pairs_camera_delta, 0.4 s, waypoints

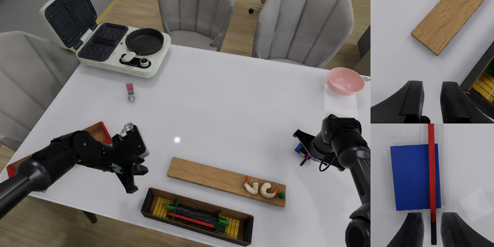R 389 97 720, 19 38 91, 69 61 -40, 14. L -119 112 616, 47 32 82, 36 78 -51, 13. Camera 695, 0 -55 -83

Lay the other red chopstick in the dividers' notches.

R: position x=+0 y=+11 z=+18 rotation rx=-2.5 ry=-2.0 rz=+1.1 grip=-1 | L: position x=+0 y=+0 z=+0 grip=-1
